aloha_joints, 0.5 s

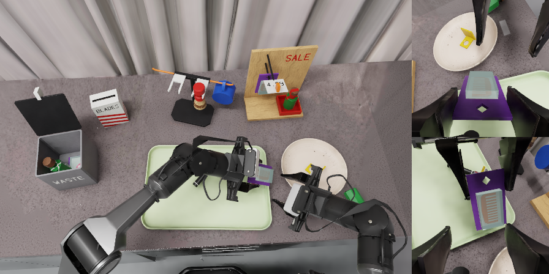R joints -17 53 -43 53 69 -106, 227 -194 138, 52 59 -61, 85 -40 33, 60. L joints -45 105 -97 -33 51 77, 276 -130 130, 9 -71 -70, -93 20 -32, 56. Camera 17 -8 848, 46 0 -89, -3 -100 -2
[-0.780, 1.836, -1.694, -0.582, 0.883, 1.338, 0.56, -0.298, 0.921, -0.743, 0.929, 1.199, -1.843, 0.60]

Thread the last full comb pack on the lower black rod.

[-0.760, 1.876, -1.759, -0.632, 1.053, 1.501, 0.45, -0.298, 0.921, -0.743, 0.929, 1.199, -1.842, 0.60]
